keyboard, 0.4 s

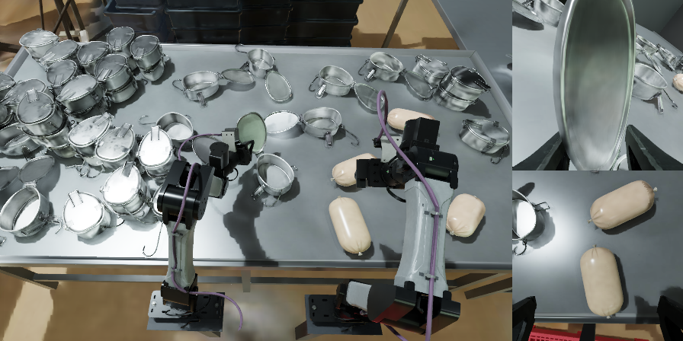R 318 644 396, -1 89 46, 100 2 -2, 90. L -20 837 648, 49 22 84, 82 -45 -36, 39. Camera 969, 1 84 54, 100 -2 0

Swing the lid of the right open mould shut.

R> a2 f6 w17 i2 q3 l1 L> d13 r4 s28 i15 e11 j20 x9
